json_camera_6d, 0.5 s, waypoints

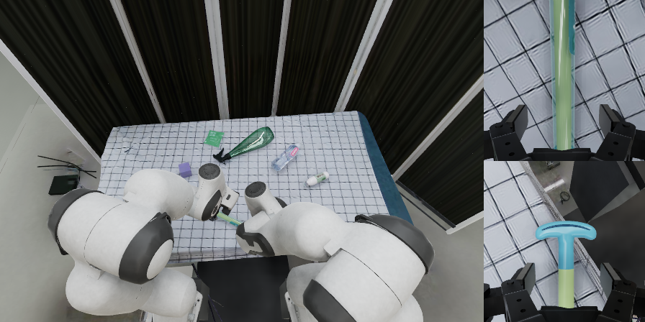R 122 300 1020, 25 65 72, -46 73 -50, 62. L -96 208 1082, 2 54 84, -46 75 -47, 67. Camera 1099, -2 -54 -84
{"right": {"position": [0.122, 0.300, 1.020], "rotation": [0.851, 0.210, -0.482, -0.464, 0.730, -0.501], "gripper": 0.062}, "left": {"position": [-0.096, 0.208, 1.082], "rotation": [0.888, 0.377, -0.263, -0.459, 0.752, -0.472], "gripper": 0.067}}

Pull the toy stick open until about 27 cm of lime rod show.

{"right": {"position": [0.139, 0.331, 1.051], "rotation": [0.850, 0.210, -0.483, -0.464, 0.732, -0.499], "gripper": 0.062}, "left": {"position": [-0.095, 0.233, 1.122], "rotation": [0.888, 0.380, -0.259, -0.460, 0.751, -0.473], "gripper": 0.068}}
